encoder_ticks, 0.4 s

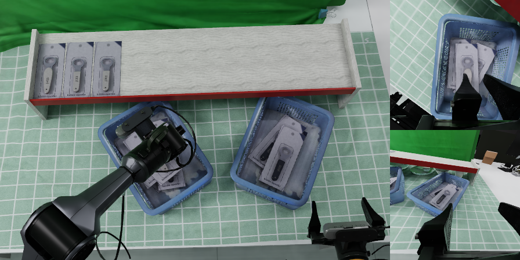R joints 4 2 1 -15 25 5, 174 -309 140, 92 -4 -39, 3 -99 16, 100. L joints -41 108 -79 21 64 -89, 327 104 93, 23 19 -96, 63 -78 -1, 39. Camera 28 11 1024, 35 -1 -94, -2 -100 0
2096,2076,2057,1879,2335,2107,100,1583,3271,1152,2284,2772,1033,39

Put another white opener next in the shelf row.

2096,2076,2057,1879,2335,2107,100,1570,3295,1157,2277,2783,1011,40
